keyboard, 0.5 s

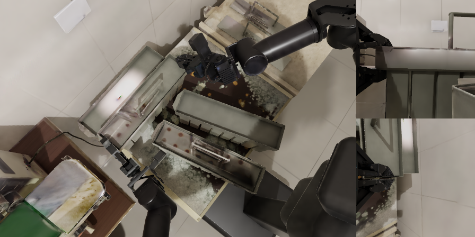R 6 843 478, -58 64 50, 66 1 75, 4. L -270 858 146, -71 -5 70, -5 100 3, 42. Camera 1065, 0 96 27, 100 0 0

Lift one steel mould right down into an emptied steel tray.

R> r30 s2 k1 l2 x4 L> d1 r24 s4 l2 x42
